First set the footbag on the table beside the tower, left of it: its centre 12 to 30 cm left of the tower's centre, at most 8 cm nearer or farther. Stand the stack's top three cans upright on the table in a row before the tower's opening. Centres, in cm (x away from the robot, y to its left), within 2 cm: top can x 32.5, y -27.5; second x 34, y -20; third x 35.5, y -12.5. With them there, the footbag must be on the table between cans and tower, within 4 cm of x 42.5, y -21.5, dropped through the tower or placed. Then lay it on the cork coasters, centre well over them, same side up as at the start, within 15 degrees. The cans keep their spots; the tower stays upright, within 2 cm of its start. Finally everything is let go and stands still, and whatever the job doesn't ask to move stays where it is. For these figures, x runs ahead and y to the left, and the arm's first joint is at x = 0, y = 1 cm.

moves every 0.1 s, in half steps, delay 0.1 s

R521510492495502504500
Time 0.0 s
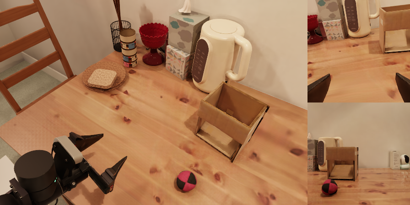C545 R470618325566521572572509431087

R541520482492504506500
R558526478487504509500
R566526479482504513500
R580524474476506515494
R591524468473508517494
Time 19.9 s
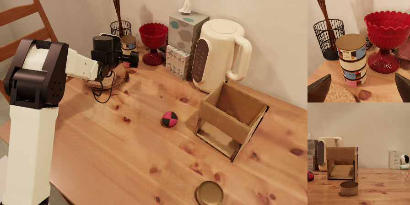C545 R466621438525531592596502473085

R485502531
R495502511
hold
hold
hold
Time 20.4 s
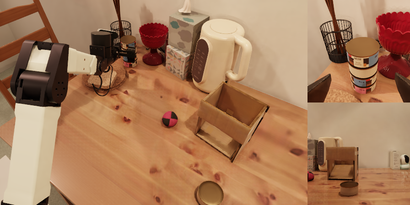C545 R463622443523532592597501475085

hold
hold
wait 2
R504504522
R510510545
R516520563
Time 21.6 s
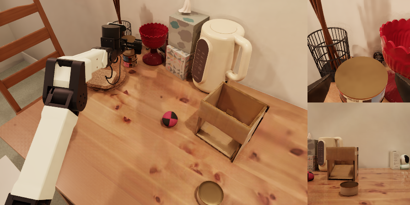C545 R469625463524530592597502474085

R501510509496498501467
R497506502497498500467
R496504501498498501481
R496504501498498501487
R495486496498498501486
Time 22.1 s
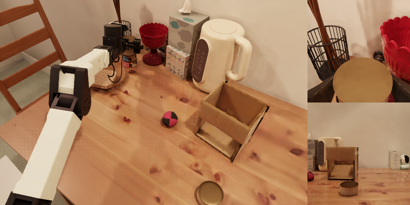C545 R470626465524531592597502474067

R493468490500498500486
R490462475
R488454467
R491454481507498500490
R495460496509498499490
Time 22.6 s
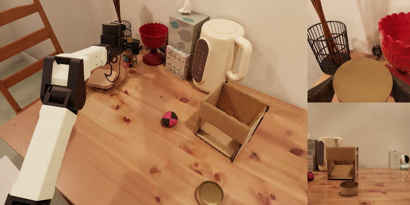C545 R469624459524535590597501474067

R497474502506498498490
R497478502506500498490
R495476504506500498490
R495474504506500498490
R497476502506498498490
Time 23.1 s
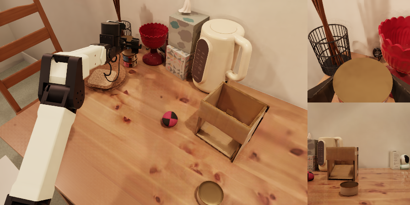C545 R468623459523534591597501475067

R500482503
R501494502
hold
hold
R506504478
R513506456
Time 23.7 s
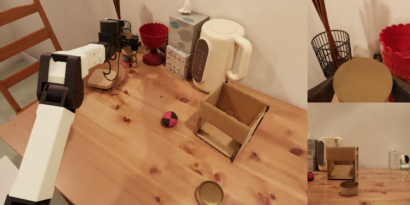C545 R468621459523532592597501475067

R522500429503508500490
R531494410504518499490
R539494387504528499490
R544498374504534499490
R549502367506542501490
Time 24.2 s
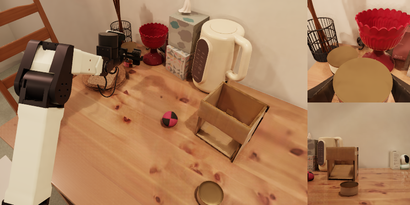C545 R473623437533534588594500465067

R551504366506546501490
R554504364504550499490
R554506364504552499490
R557508362504554499490
R557512362504556499490
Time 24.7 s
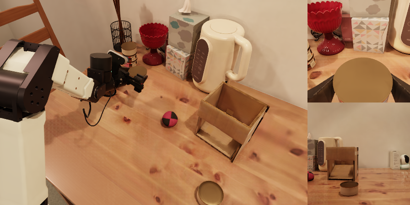C545 R484625403563533570575499434067

R559512360504558499490
R559514360503558500490
R559516360503558500490
R558518359503556500490
R559522358503554500490
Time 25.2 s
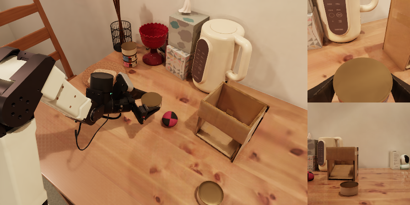C545 R497629371587533537540499408067

R559522358502552499490
R559522360502546499490
R560522362502542499490
R559524368502536499490
R559526370502532499490
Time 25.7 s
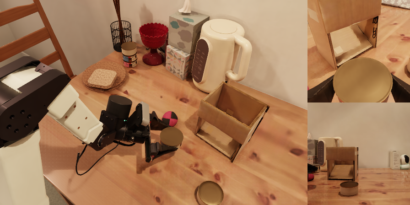C545 R512635338595533503503500400067

R545548403500518500490
R532566435499506498490
R516562471
R509546489
R503528498
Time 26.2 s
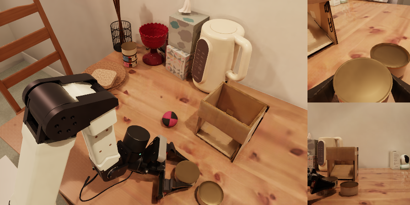C545 R521647320594532493492501400067

R499522496
R499512498498502501515
R497508500498502501515
R495506496497502502511
R492508493
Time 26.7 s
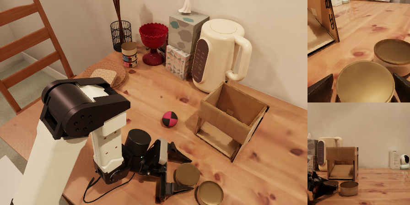C545 R522649321595531494493502400080

R493510490
R494510492
R494510492
R495508494
R495506496
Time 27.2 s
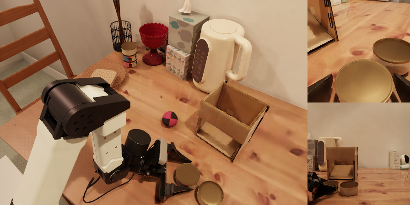C545 R522650320595531493492501400080

R496504498
hold
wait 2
R492480499
R483458500
R469432518502496499500
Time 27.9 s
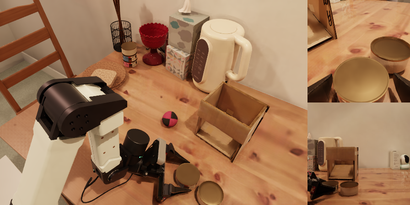C545 R520648320594532492492500400080

R455422533501492502500
R440444571501480502500
R433470601500472503500
R431484620498464504506
R436480623500460500506
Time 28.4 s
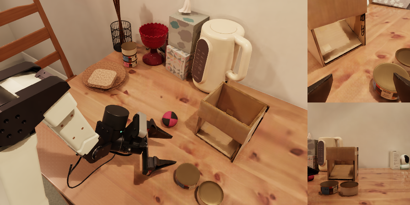C545 R507635336594532508508500400082

R438484625500454500500
R437484630501450502500
R437486635500446503500
R439488636498442501500
R439492636497440500500
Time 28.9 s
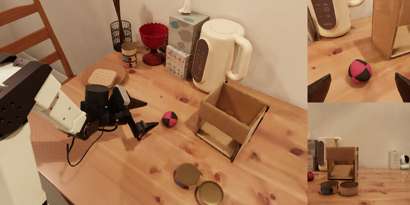C545 R493632367584533543545502411085

R439490636497440500500
R439488641500440500500
R441490640498440501500
R440494638497444500500
R439494636497446500500
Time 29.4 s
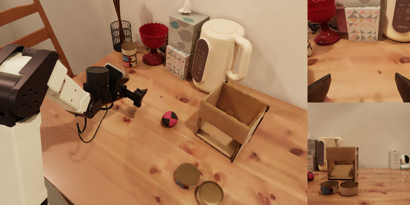C545 R480630400556534575580502440085

R440498635497450500500
R445498635497454500500
R449502624497462500500
R454504613497468500500
R464506586497480500500
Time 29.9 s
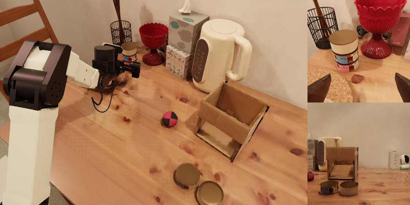C545 R468629432528535590595502470085

R473506564497490500500
R483504535
R494504512
hold
hold
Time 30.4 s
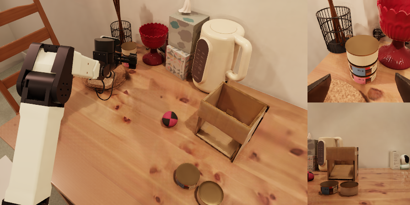C545 R464630443522536591597502476085

hold
hold
hold
hold
hold
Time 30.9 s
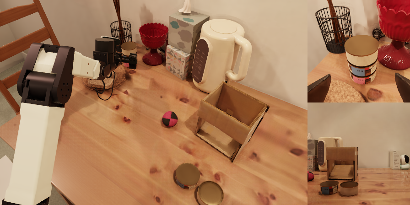C545 R464630443522536591597502476085

hold
R505502524
R510508545
R516520563
R519526573
R517528567
R511528556494498502500
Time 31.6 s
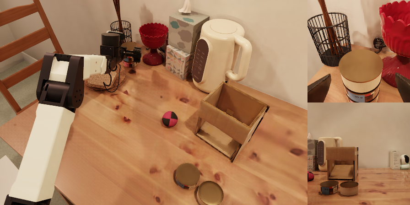C545 R468631457523533591597501476085

R506522535494498502500
R501520519494498502500
R499512508497498502467
R500510503498498501467
R498506501498500501480
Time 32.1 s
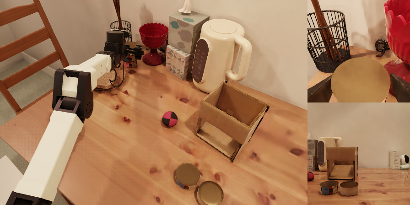C545 R470634465522535591597502476070

R499506498498500501486
R498488494498500501486
R496470488498500501486
R492462476
R490456465
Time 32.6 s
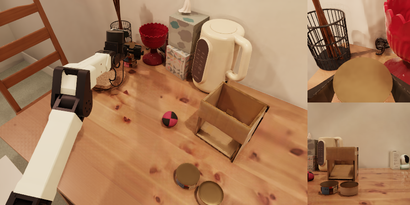C545 R469634463521538590597502476067

R493456480506500498490
R497460500509500499490
R498472504507500500490
R498478504507500500490
R498476504506500498490
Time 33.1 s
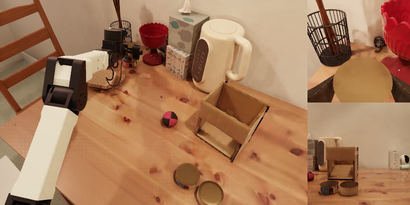C545 R468632459521539590597501476067

R498472504506500498490
R498478504
R498484504
R498492501
hold
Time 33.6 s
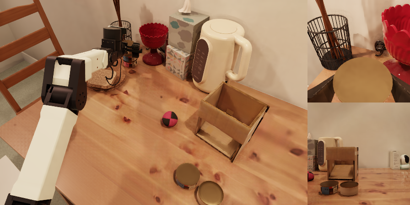C545 R468629459521537591597502476067

hold
hold
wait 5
R505500479
R509500459
R518492430503508500490
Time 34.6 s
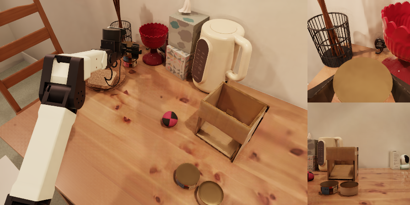C545 R467630456521538590597502476067

R526490410504518499490
R533488389506530498490
R541490376504540499490
R543492369506548501490
R545494365506554501490
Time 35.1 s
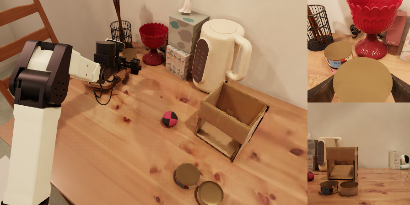C545 R473629430539538584591500458067

R547500364504558499490
R547502364504560499490
R547504364503562500490
R549506363503564500490
R549512360503564500490
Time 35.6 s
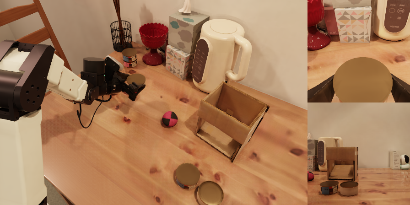C545 R483629397573536558563500422067

R551518356500564500490
R553518355500562500490
R554520354500560500490
R554522354500556500490
R553524355498552501490
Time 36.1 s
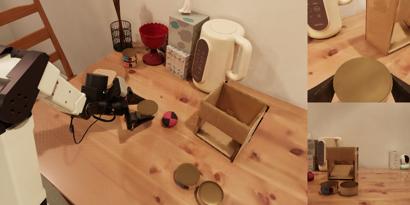C545 R494632365591536520521501402067

R553526359497544500490
R553530365497538500490
R541546401499522498490
R530558433500510497490
R518558470
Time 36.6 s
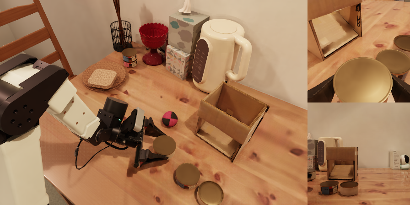C545 R506641335593536492492501400067

R509548489
R503532498
R501524494
R502514496497500500515
R502510499496500501515
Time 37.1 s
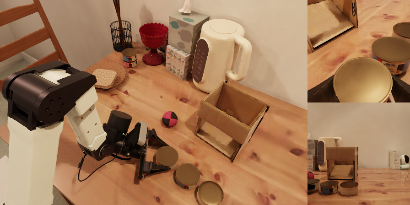C545 R507649334593535493492502400068

R500506497496502501511
R497510492495502504500
R495512489492502503500
R495512489492502503500
R496510491492502503500
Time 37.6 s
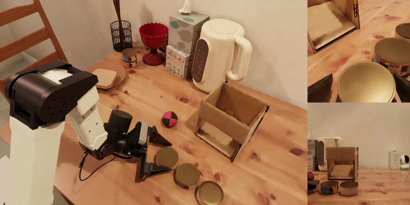C545 R508649335594535494492503400080

R497508492
R498506494
R498502497
R499502498
hold
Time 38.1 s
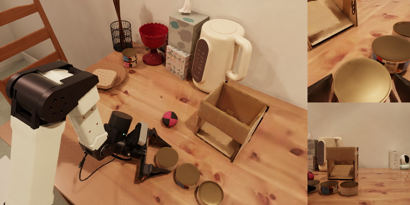C545 R508650334593536492492500400080

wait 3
R497476500
R493452500
R488434521501482509500
R484434536500464520500
R484462556497446530500
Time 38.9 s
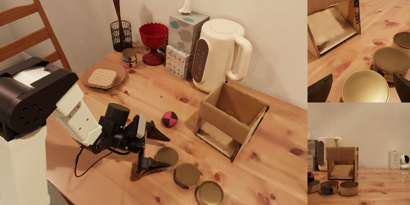C545 R506640336592538498497502400080

R485492568492438533500
R486504572488434534495
R486498572486432532495
R483496572485432531500
R480498574482432530500
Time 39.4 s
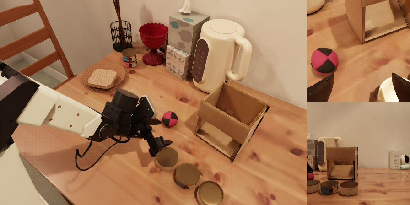C545 R504637351571561534542501409077

R480498571483440525500
R480502564484450519500
R484502536490470510500
R491500514496486505500
R496500505500494503500
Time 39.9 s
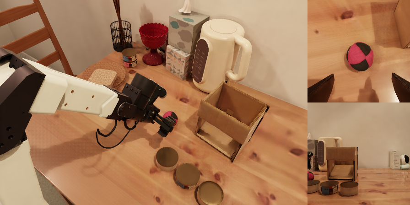C545 R501637363546575547570502429076

R500496507
R499496506
R499494506
R501496504
R502496503
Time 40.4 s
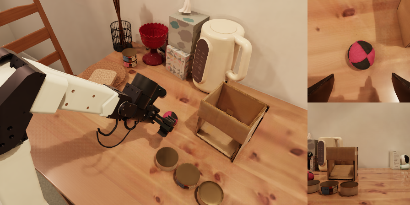C545 R501637363545576548571502430076

R502496503
hold
hold
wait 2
R508514511
R518530521
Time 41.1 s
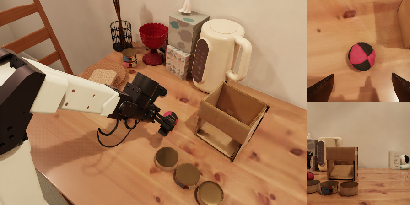C545 R502637364545575548572502430076

R528548532
R536554538
R532548534
R526538528
R519524519
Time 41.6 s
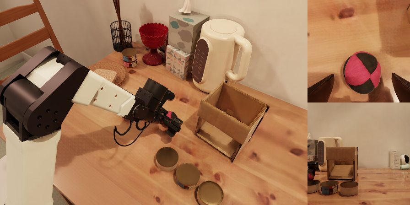C545 R508648371545575548572502430076

R511516512
R506510505500500500460
R501506502499500498460
R500504500500500500473
R500504500500500500488
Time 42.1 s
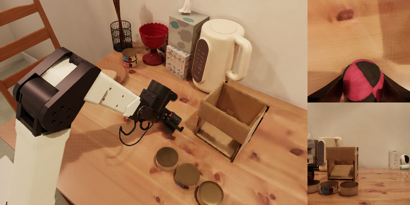C545 R510651374545575549572502430047

R499488498500500500490
R496470495500500500490
R489460488500500500490
R487456485
R489476488
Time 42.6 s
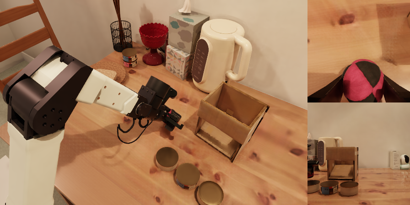C545 R509646372545575549572502430046

R494492495
R496500498
hold
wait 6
R507494482500502500490
R514488465
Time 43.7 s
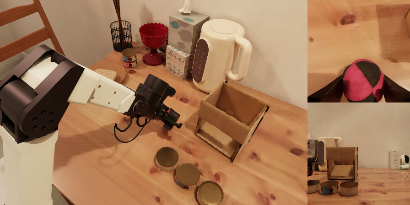C545 R508644371545575549572502431046

R532484442500504500490
R540482429499506498490
R553486414497508500490
R565488406500508500490
R575498406500508500490
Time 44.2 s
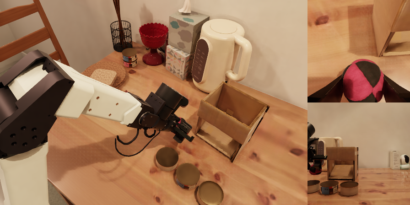C545 R518640355548575545567502426046

R578504411500506500490
R567526436
R553548454500498503490
R530552480
R519542499
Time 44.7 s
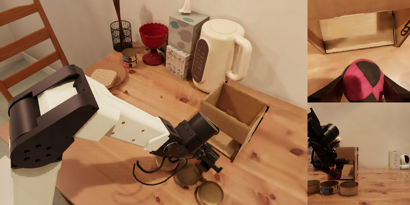C545 R533645336549576542563502422046

R509530509
R506522505
R504512505502500499531
R501508504502500499531
R500504503502500499520
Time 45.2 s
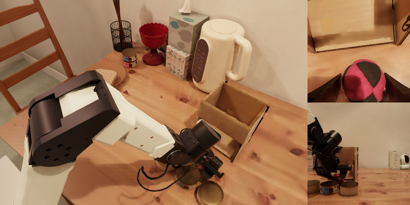C545 R535650337550575543563502423064

R500506500
R500506500
R500506500
R500506500
R500504500
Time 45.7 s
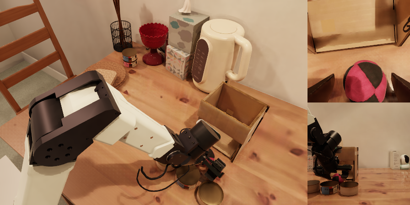C545 R535651337550575543563502423075

hold
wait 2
R487482489
R475464479
R468452474
R467452472
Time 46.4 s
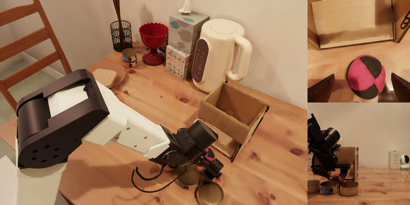C545 R532647335550575543563502422075

R477474482
R490490493
R494500499
R494498499
R497498500
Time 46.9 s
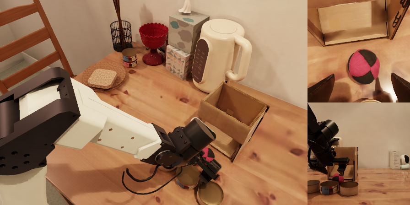C545 R529642332550575543563503422075

R497498500
hold
hold
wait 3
R510516507
R521530515
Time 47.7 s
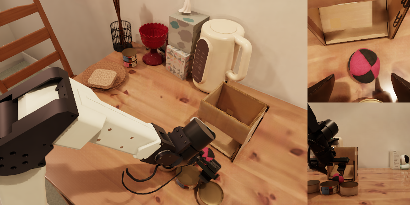C545 R529642332550575543563502423075

R530540520
R531538522
R525528517
R515518511
R509508506500500500460
